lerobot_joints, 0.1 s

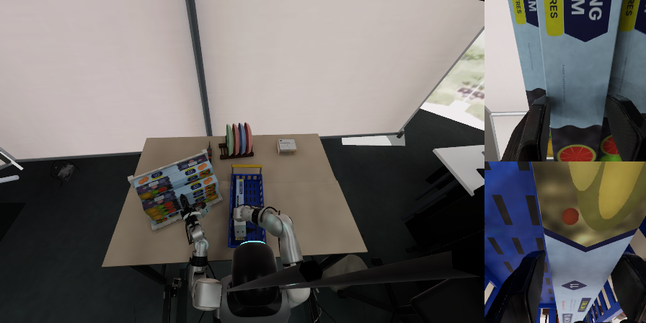R joints -125 -14 124 24 8 -14 41, 335 31 66, 36 -2 -93, 3 100 -1, 48. L joints -26 20 6 -17 90 26 -32, 373 279 173, 90 44 -2, -2 0 -100, 39. Camera -87 48 1020, 62 -3 -79, -3 -100 2
{"right_j1.pos": -124.9, "right_j2.pos": -13.8, "right_j3.pos": 124.2, "right_j4.pos": 23.6, "right_j5.pos": 7.6, "right_j6.pos": -13.6, "right_j7.pos": 41.0, "right_grip.pos": 58, "left_j1.pos": -25.6, "left_j2.pos": 20.3, "left_j3.pos": 5.8, "left_j4.pos": -17.1, "left_j5.pos": 89.5, "left_j6.pos": 26.4, "left_j7.pos": -32.2, "left_grip.pos": 48}

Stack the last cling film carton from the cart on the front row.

{"right_j1.pos": -124.9, "right_j2.pos": -13.8, "right_j3.pos": 124.2, "right_j4.pos": 23.4, "right_j5.pos": 7.6, "right_j6.pos": -13.6, "right_j7.pos": 41.0, "right_grip.pos": 56, "left_j1.pos": -25.5, "left_j2.pos": 20.3, "left_j3.pos": 5.7, "left_j4.pos": -17.1, "left_j5.pos": 89.5, "left_j6.pos": 26.4, "left_j7.pos": -32.2, "left_grip.pos": 38}
